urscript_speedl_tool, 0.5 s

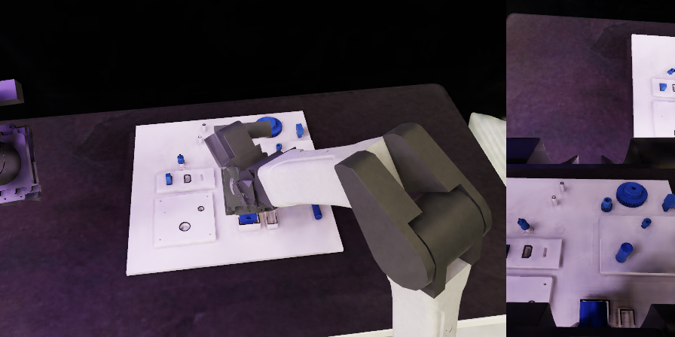R -21 687 541, -9 73 68, 99 0 13, 29. L -339 539 443, -14 77 62, 98 0 21, 25. Camera 731, -1 73 68, 100 1 0

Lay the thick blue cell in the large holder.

speedl(in_tool([-0.002, 0.000, 0.002, 0.00, 0.00, 0.00]), a=5) # right
rq_move(255) # right
speedl(in_tool([0.000, 0.000, 0.000, 0.00, 0.00, 0.00]), a=5) # left
rq_move(169) # left
